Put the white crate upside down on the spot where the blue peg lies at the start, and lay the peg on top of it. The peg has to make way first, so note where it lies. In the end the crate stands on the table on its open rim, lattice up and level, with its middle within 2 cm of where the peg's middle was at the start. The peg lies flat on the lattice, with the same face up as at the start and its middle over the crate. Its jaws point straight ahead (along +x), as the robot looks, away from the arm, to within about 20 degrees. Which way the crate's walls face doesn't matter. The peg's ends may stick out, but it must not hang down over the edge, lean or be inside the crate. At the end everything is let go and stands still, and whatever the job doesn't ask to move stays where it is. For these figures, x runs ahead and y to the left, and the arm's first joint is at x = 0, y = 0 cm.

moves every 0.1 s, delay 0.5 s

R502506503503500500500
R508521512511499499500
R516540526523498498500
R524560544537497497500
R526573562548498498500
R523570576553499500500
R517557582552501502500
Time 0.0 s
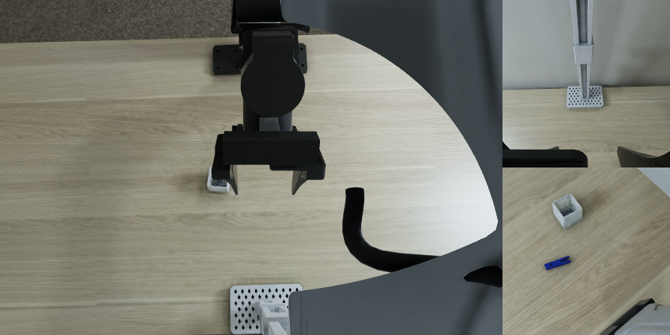C573 R504634286500567425400500500074

R511542578546501504500
R505528563536502504500
R501517544525502503500
R499512529516502502500
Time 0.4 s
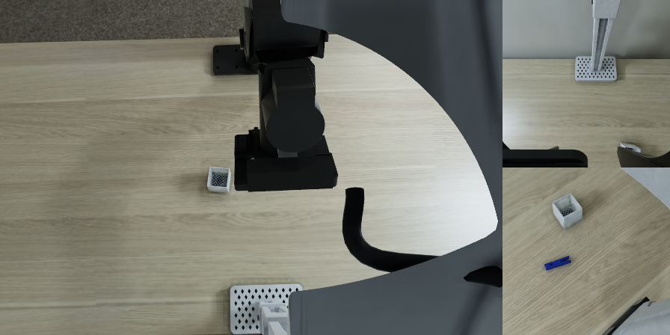C573 R510645292504582442400502496074

R499510520511502502500
R499509515509501502500
R499509513508501502500
R499509513508501501500
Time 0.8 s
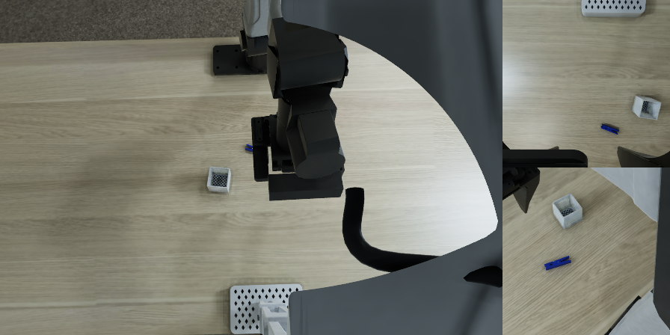C573 R515657310503598479400502494074

R500508511507501501500
R500506508505500501500
R500502503
hold
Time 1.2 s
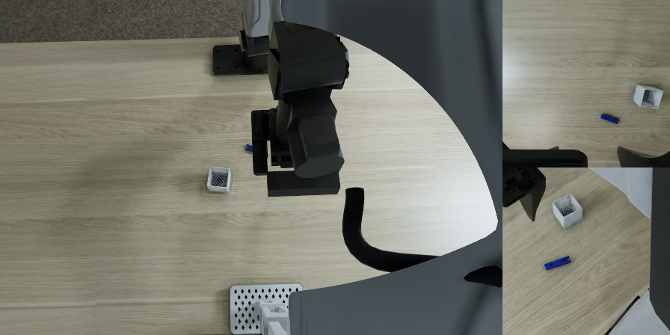C573 R515657314502599487400501496074

hold
hold
hold
R499501499
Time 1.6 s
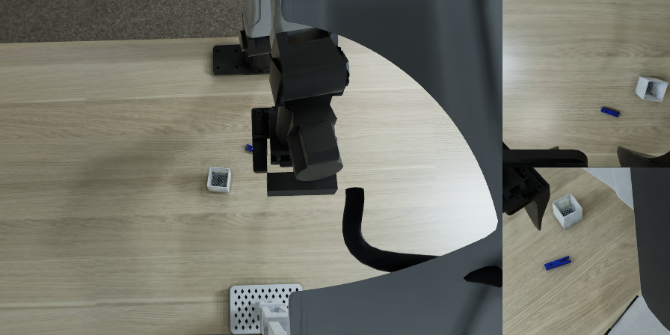C573 R515659317500600493400500497074

R498502500499496500500
R495505500500491501500
R492508501500484501500
R490510500499478501500
R488512500499473501500
R486513499499468501500
R484513497498464501500
R484514495498461501500
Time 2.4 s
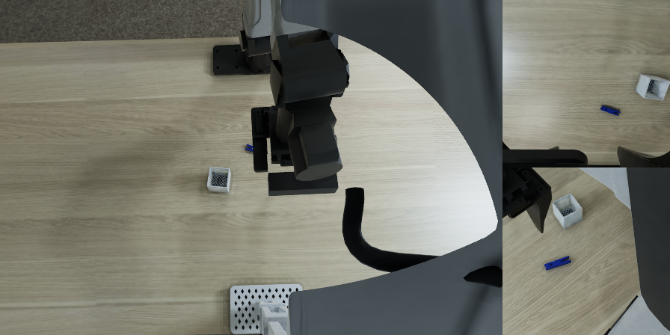C573 R514660319500600495400500493074

R483514494498460500500
R483514493497459500500
R484513492497459499500
R485512491497460499500
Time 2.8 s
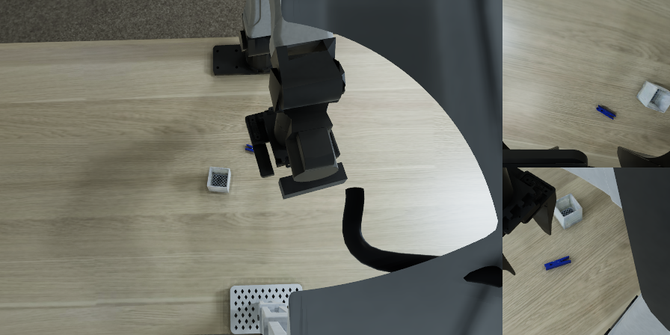C573 R511665321499600499405499469074

R487511489496462498500
R489510488496464498500
R491509489496468498500
R494506489495472498500
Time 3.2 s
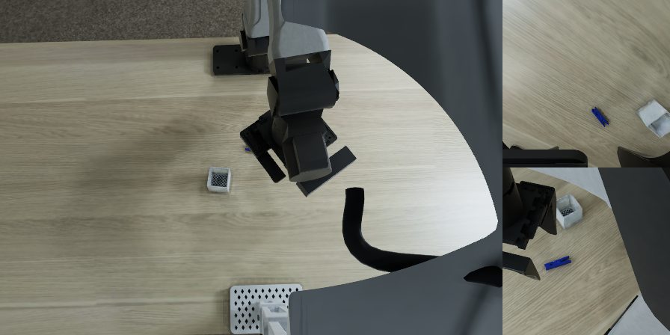C573 R507670322499600503419501441074

R495504489495478498500
R497501490495484498500
R498499490495490498500
R499497491495494498500
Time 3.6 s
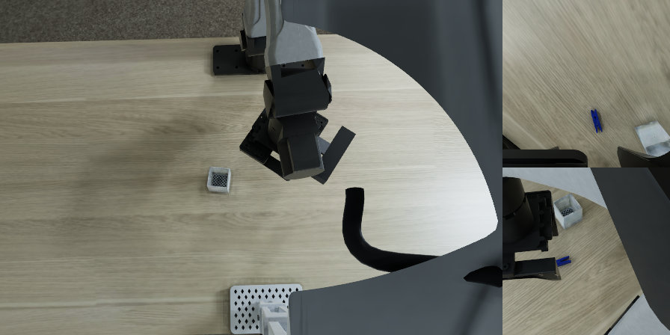C573 R503675323498600506446504416074

R499497492495496498500
R499497493495498498500
R499497494496498498500
R499497495497499498500
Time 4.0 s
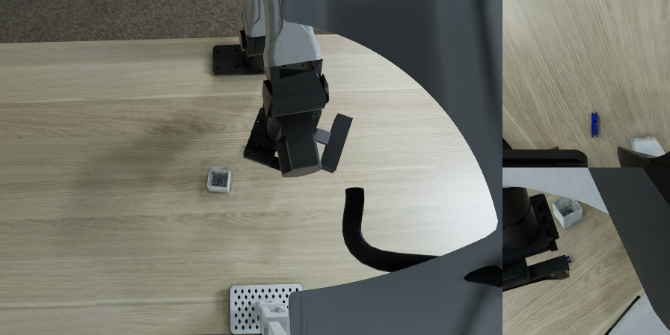C573 R502678322498600506467505406074

R500498497
R501499498
hold
hold
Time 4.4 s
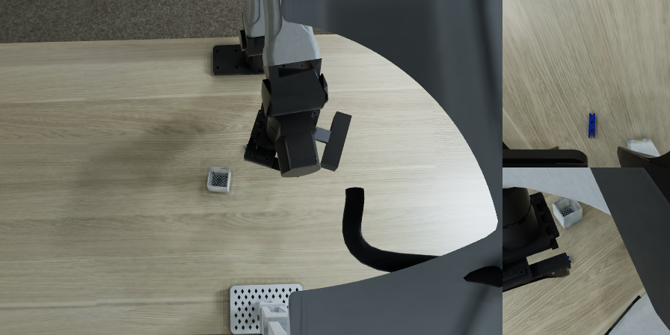C573 R501678321499600504470504405074

R500508499499501500460
R500515499499501500460
R500521499500502501471
R500518500501502501493
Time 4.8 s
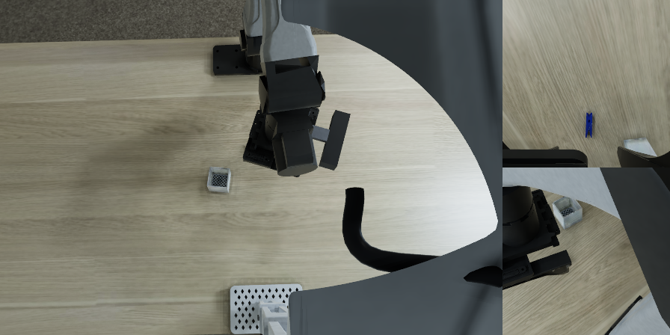C573 R501678320500600503471503404074

R500517499501502501510
R500516500
R500516501
R500515502502503501500
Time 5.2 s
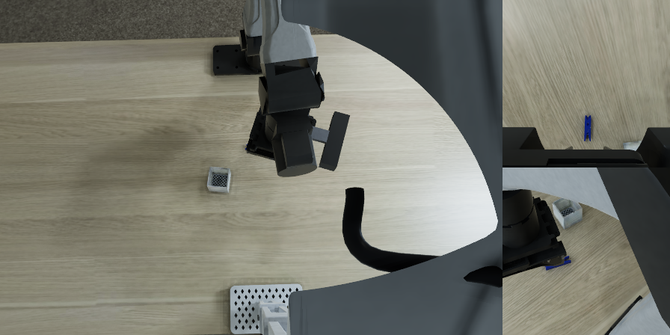C573 R501680320500600501471501404030

R500515502502503501500
R500515503502503501500
R500514503502503501500
R500511503502502501500
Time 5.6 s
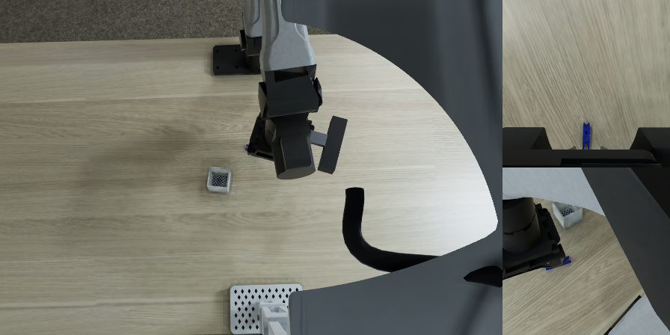C573 R501684319501600500471500404031

R500508503502502501500
R500506504503502501500
R499506505503502501500
R499506506504502501500
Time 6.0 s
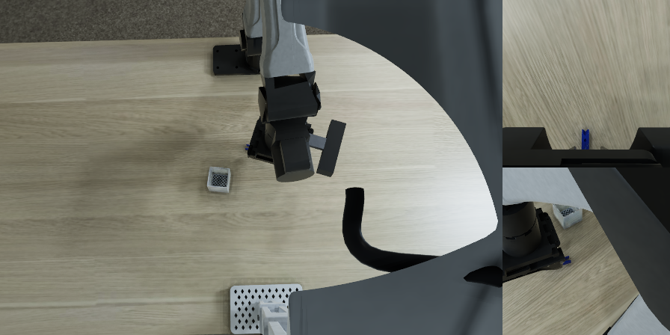C573 R502686319501600500471500404031

R499506505503502501500
R499505505503502501500
R500502504
hold
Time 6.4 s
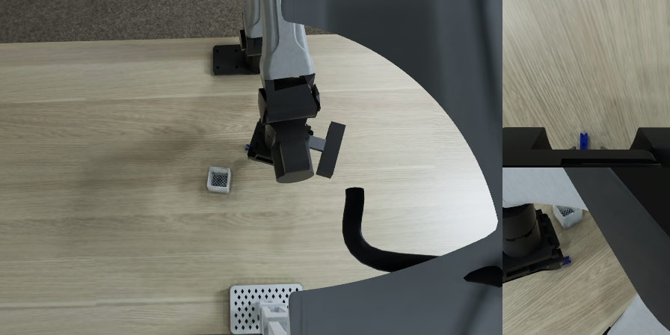C573 R502688319501600499471499404031

hold
R499500501500500500469
R499500501500500500469
R500500501500500500482
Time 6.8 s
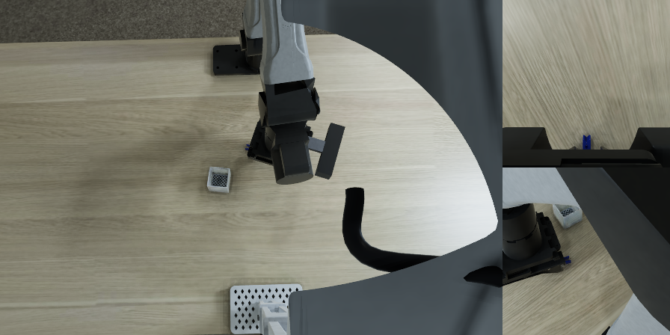C573 R502689320500600501469501405031

R500500500500499500493
R500500500500499500493
R500500500500500500493
R498486501500502500493
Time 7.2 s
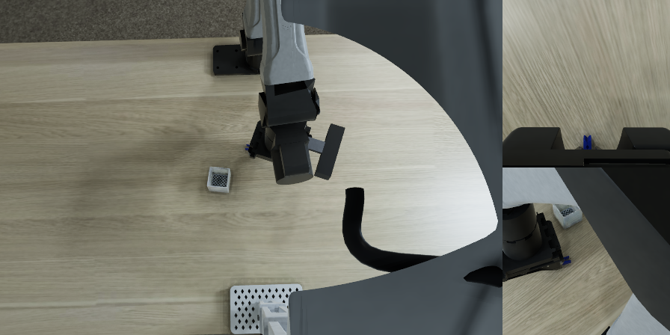C573 R502689320500600502468502405013

R495472502500505500493
R488473503500513500493
R482477501498521500493
R479487504498526500493
R479492507500527500493
R480493505499528500493
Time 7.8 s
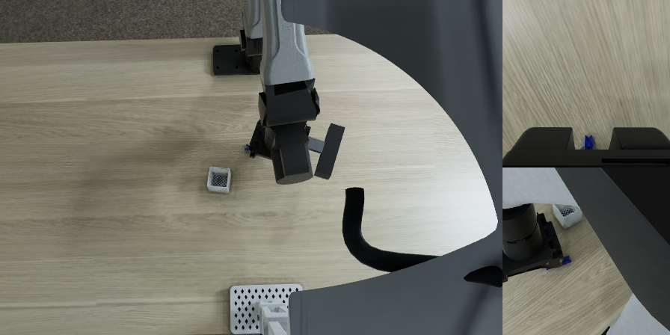C573 R501689321500600503468503405007

R479493504498528500493
R479493502497528501493
R479494501497528501493
R479494500497528501493
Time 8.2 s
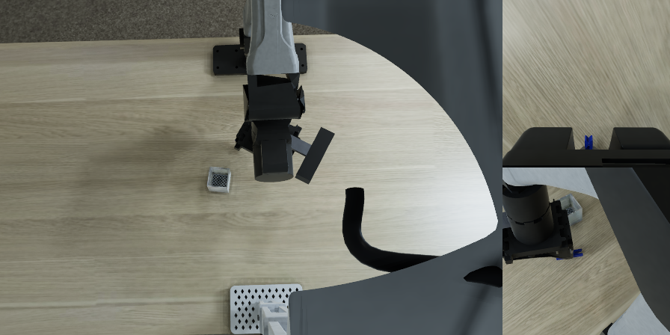C573 R496684323500600503450503414007

R478494500497528501493
R477495499497528501493
R478497499498526501493
R484497496498519501493
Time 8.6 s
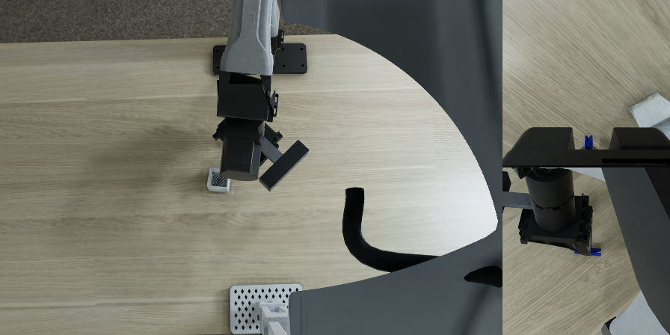C573 R490684326501600504430504429007

R490502494498512501493
R494505492497506501493
R494507491497504501493
R495508493497504501493
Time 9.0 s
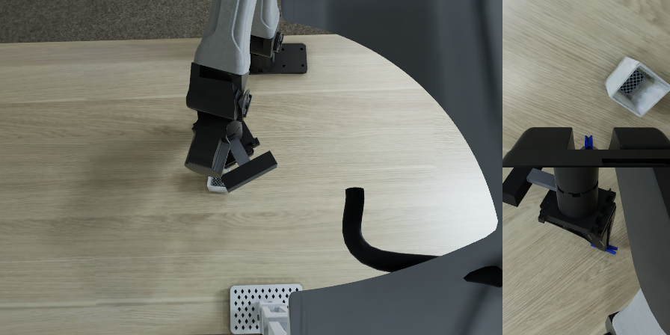C573 R482684329502600503411503455007

R496509496498503501493
R496510498499503501493
R496510498499503501493
R496508497499503501493
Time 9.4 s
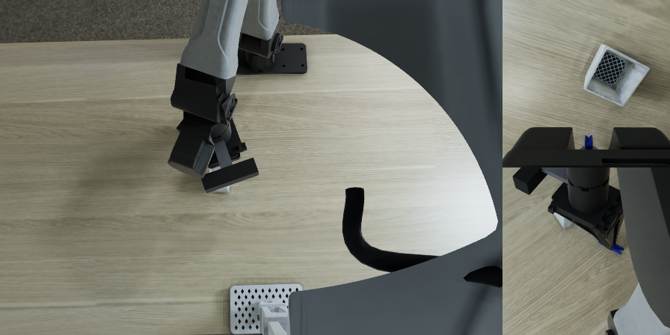C573 R480684329502600504406503466007

R497505496498502501493
R497502496
R497501497
R497500498
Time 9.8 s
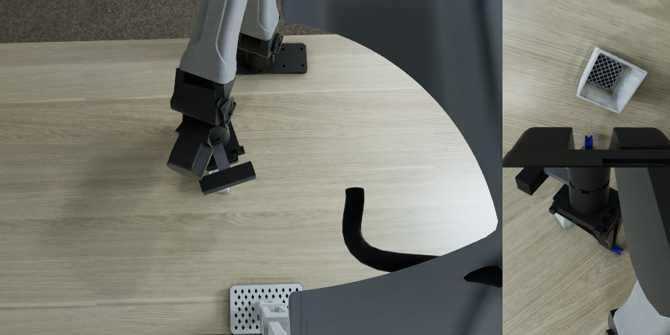C573 R479687329502600503405503468007

R497500498
R498500498
hold
hold
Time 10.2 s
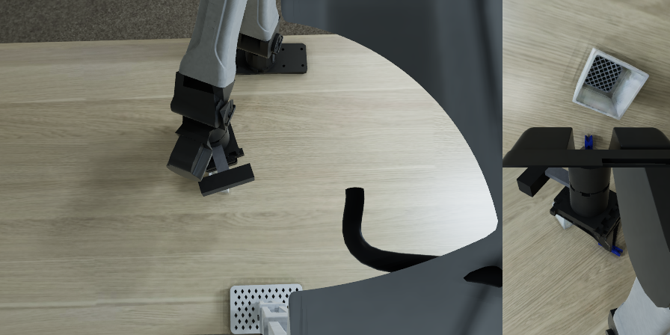C573 R479689328502600502405502469007

R499500500500501500515
R499500500500501500515
R499500500500500500515
hold
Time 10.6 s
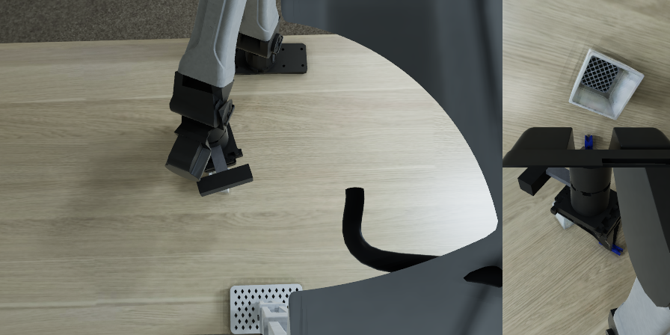C573 R479689328501600501405502470007

hold
hold
hold
R500485499500500500540
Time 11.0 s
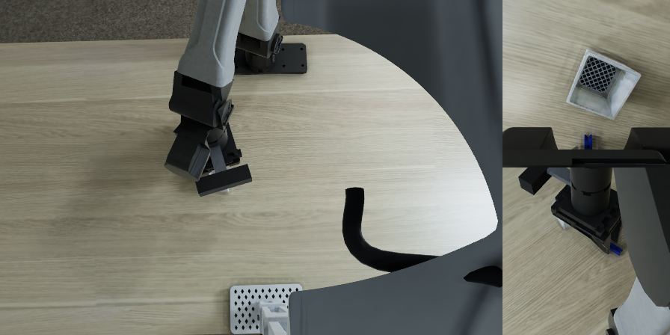C573 R478689328501600501404501471024

R500470499500500500540
R502455489502504501538
R504446479503508502517
R507459471507513502505
R513479469512517501500
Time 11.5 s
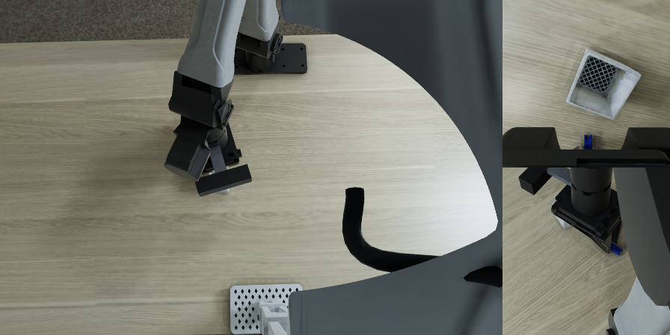C573 R478689328501600501404502471029

R514496484514515499500
R513499487514516500500
R511494487511515501500
R509493481509514501500
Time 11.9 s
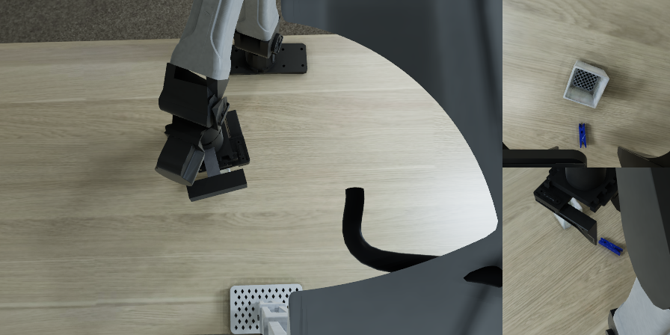C573 R477677321499600500403500475075

R509495484506511501500
R508495489506509501500
R509494493506508500500
R508495491506507500500
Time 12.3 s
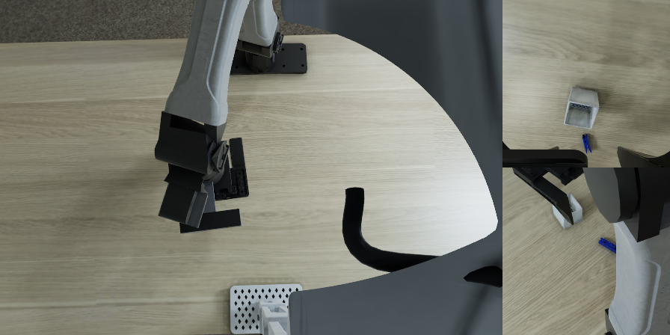C573 R480675312501599512401502489074

R507496492505505500500
R507496493505505500500
R507496494504504500500
R507496493504504500500
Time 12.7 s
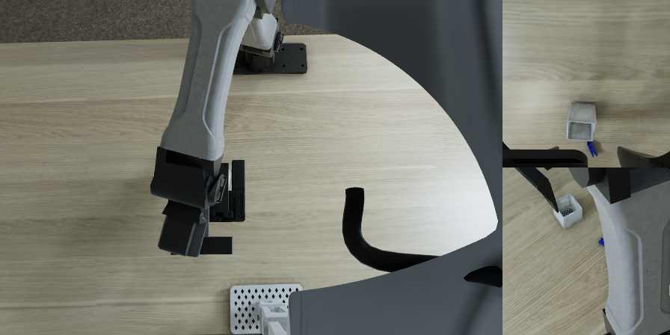C573 R481675306501599517400501500074

R507496494503503500500
R507497496503502499500
R506497499
R506497500
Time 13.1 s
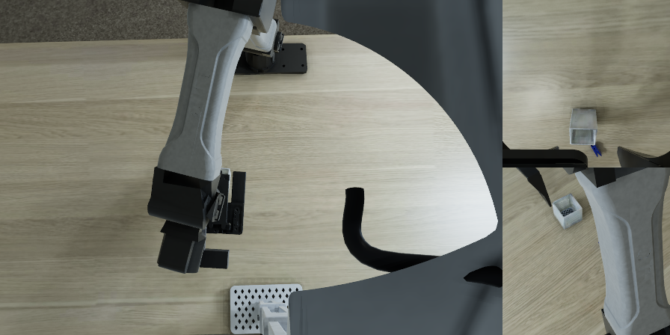C573 R482675302502598520400501506074

R506497500
R505497500
R505497499
R504498499
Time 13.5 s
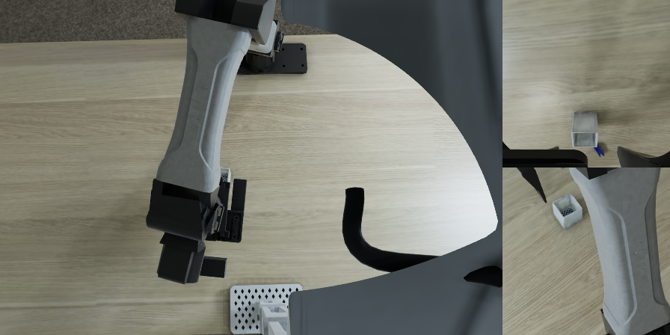C573 R482675300502597522400500509074

R503499499
hold
hold
hold
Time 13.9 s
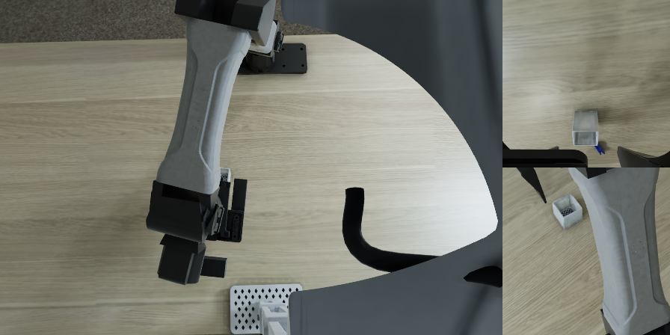C573 R482674301503597523400500510074

hold
hold
R500507502504500500500
R500515505508501499500
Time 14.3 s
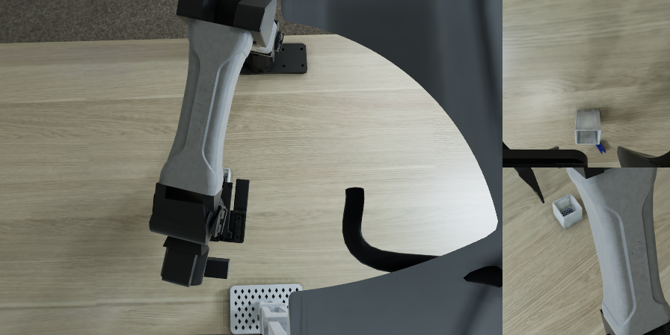C573 R483674300503597524400500509074

R501522507512501499500
R501522509513501499500
R500518508511500500500
R499512506509500500500
R499506504506500501500
R498505503505500501500
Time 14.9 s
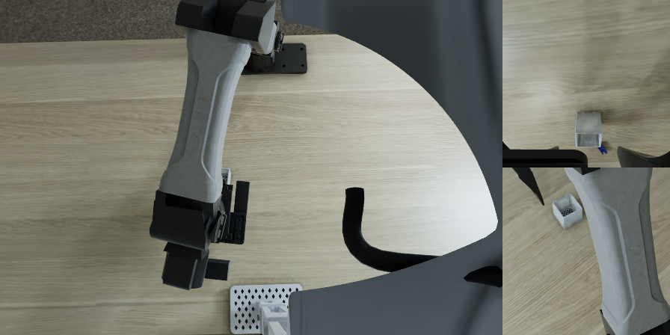C573 R483677301504596528400501510074

R498505504505499501500
R498507505506499501500
R498508505506499501500
R498508505506499501500
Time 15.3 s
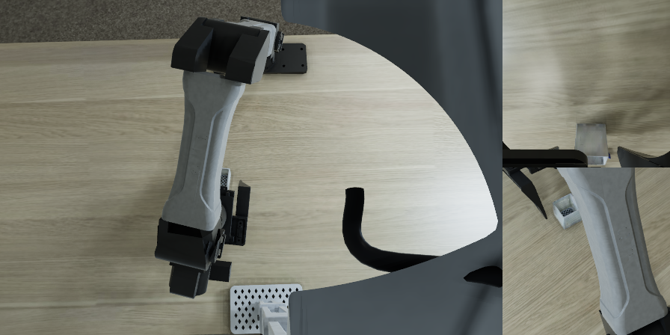C573 R484683303506592539401502511074

R498504504504499501500
R497501503
R497499502
R497499502
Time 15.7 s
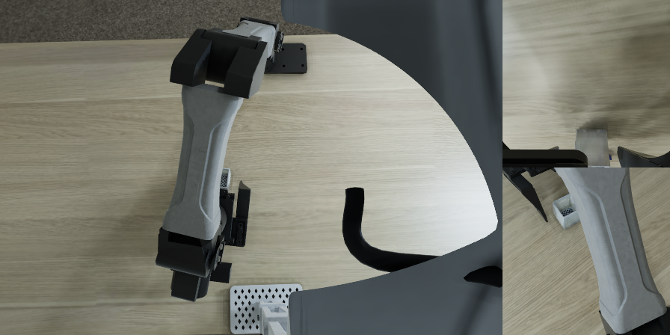C573 R484686303507590544401502512074

R497499501
R497499502
R497499501
R498500501
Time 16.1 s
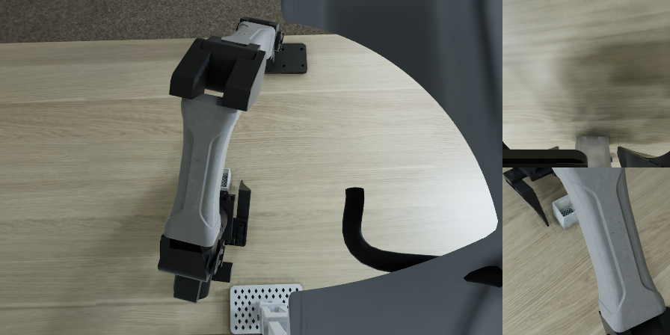C573 R485687304508588547401503512074

hold
hold
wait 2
R500500500500500500460
R500500500500500500460
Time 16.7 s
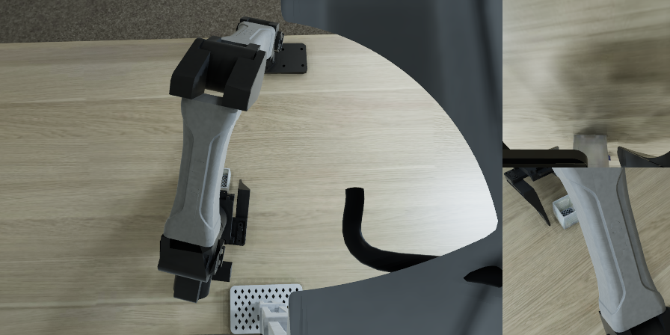C573 R484687304506588547401501511074

R500500500500500500460
R500500500500500500462
R501500500500500500465
R501500500500500500466
